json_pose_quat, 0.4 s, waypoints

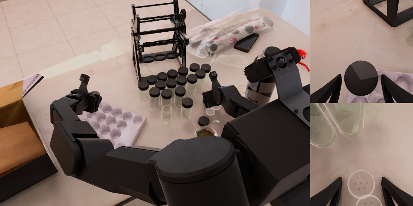R 454 -235 13, 56 -12 -82, -21 -98 0, 59. L 639 224 91, 56 -60 -58, -73 -68 0, 57. Camera -118 344 897, 58 -30 -76, -47 -88 0
{"right": {"position": [0.454, -0.235, 0.013], "rotation": [0.032, 0.948, -0.098, 0.300], "gripper": 0.059}, "left": {"position": [0.639, 0.224, 0.091], "rotation": [0.184, 0.814, -0.354, 0.423], "gripper": 0.057}}

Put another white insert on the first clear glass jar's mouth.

{"right": {"position": [0.453, -0.234, 0.012], "rotation": [0.033, 0.949, -0.097, 0.299], "gripper": 0.028}, "left": {"position": [0.639, 0.225, 0.091], "rotation": [0.187, 0.813, -0.351, 0.425], "gripper": 0.058}}
